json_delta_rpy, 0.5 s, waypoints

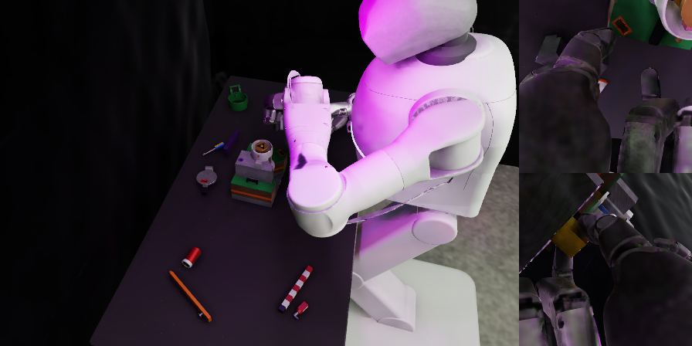R 282 -169 77, 36 78 -50, -91 42 0, 16, tips -46 -81 198, -44 -105 197, -28 -77 98, -6 -78 91, 12 -85 82. L 372 -24 195, 10 9 -99, 80 -60 2, 38, tips -50 73 197, -48 120 197, -26 79 99, -6 81 93, 13 87 83. Camera 227 890 994, 16 -67 -72, -97 -22 0

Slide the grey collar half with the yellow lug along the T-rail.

{"right": {"position": {"x": 135.3, "y": 23.7, "z": 93.8}, "rotation": {"roll": 0.6, "pitch": -0.1, "yaw": 9.4}, "grip": 0.00}, "left": {"position": {"x": 0.2, "y": 1.3, "z": 0.0}, "grip": 0.41, "thumb": {"thumb_x": 0.1, "thumb_y": 0.3, "thumb_z": -0.1}, "index": {"index_x": 0.2, "index_y": -0.5, "index_z": -0.1}}}
